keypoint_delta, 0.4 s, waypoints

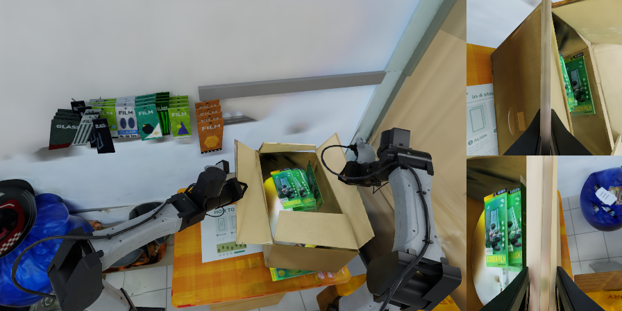R 362 593 451, -21 84 50, 98 21 4, 24. L 36 635 442, 65 45 61, 65 -75 -13, 6. Camera 873, 0 74 68, 100 -1 0

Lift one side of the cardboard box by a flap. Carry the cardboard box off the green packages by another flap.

R500467501520503502472493502 L503467498498506497506498495
